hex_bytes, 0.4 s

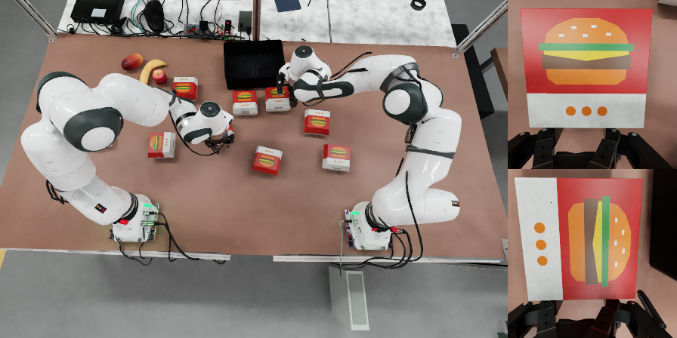R 212 1111 733, 1 100 3, -4 -3 100, 60. L -147 1109 470, -1 100 2, 98 0 21, 59. Camera 1133, 1 95 30, 100 -1 0

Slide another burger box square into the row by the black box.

8078007FB7F780A7FE5358867B87F98028008F458A
